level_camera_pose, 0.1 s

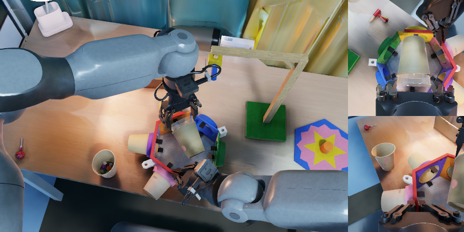R -4 982 263, -49 79 37, 61 1 79, 8. L 22 920 390, 9 98 -18, -90 0 -44, 72. Camera 1089, 0 91 41, 100 0 0
R499746316451579537561501579008 L506730348509598482410500456072

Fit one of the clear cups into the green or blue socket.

R501745317450579536558500581000 L506730347509598482410500456031
